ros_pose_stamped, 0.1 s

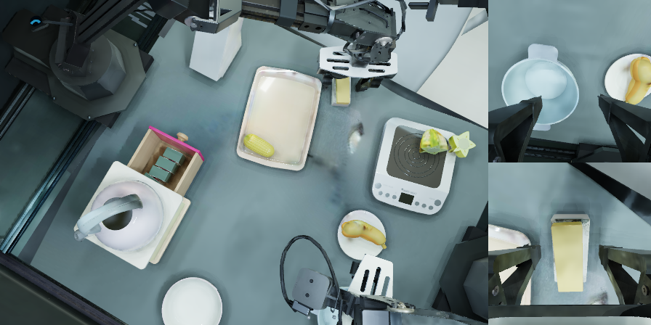R -236 17 21, 2 -3 -100, -41 91 -3, 60. L 151 198 112, -1 0 -100, -98 -19 1, 61. Camera 135 -18 766, -16 -9 -98, -48 87 -1
right_pose: {position: {x: -0.2364, y: 0.0170, z: 0.0207}, orientation: {x: -0.212, y: 0.977, z: -0.014, w: 0.006}}
right_gripper: {position: 0.0603}
left_pose: {position: {x: 0.1506, y: 0.1977, z: 0.1124}, orientation: {x: 0.770, y: -0.638, z: -0.003, w: 0.001}}
left_gripper: {position: 0.0610}

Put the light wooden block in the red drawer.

right_pose: {position: {x: -0.2364, y: 0.0170, z: 0.0205}, orientation: {x: -0.213, y: 0.977, z: -0.015, w: 0.006}}
right_gripper: {position: 0.0573}
left_pose: {position: {x: 0.1505, y: 0.1977, z: 0.1126}, orientation: {x: 0.770, y: -0.638, z: -0.003, w: 0.002}}
left_gripper: {position: 0.0616}
